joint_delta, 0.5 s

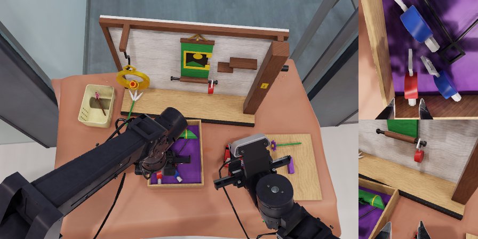R joints 38 73 20 30 20 7, 314 -138 151, 87 25 -42, 28 -96 2, 25. L joints -40 118 84 -56 1 -40, 285 55 58, -7 1 -100, -2 -100 -1, 21. Camera 126 -3 813, 37 0 -93, -3 -100 -1

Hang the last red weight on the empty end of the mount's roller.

R500500500501500500501 L496514484533497494501
